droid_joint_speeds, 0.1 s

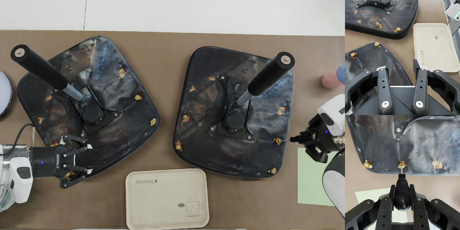R joints 7 -13 -5 -123 -1 111 -75, 487 -385 225, 0 -1 -100, 98 -20 0, 26. L joints -31 -26 21 -143 -44 120 101, 421 224 231, 5 -73 -68, -100 -7 0, 45. Camera 450 15 874, 15 -1 -99, 1 -100 1

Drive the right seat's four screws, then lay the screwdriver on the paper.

[0.00, 0.00, 0.00, 0.00, 0.00, 0.00, 0.93, 1.00, 0.00, 0.00, 0.00, 0.00, 0.00, 0.00, 0.00, 0.49]
